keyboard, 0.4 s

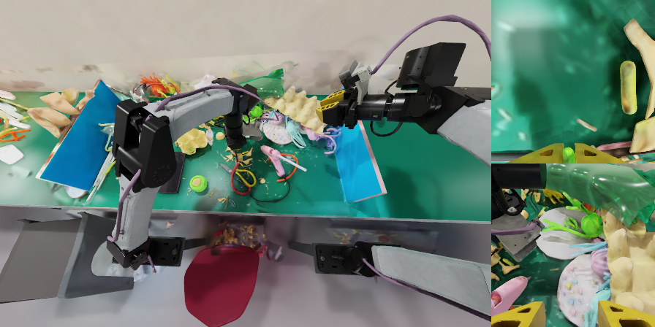R 205 325 316, -72 48 50, 58 1 82, 29. L -50 526 320, -3 100 -3, 23 -2 -97, 5. Camera 550, -2 91 42, 100 2 0

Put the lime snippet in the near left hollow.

L> x5
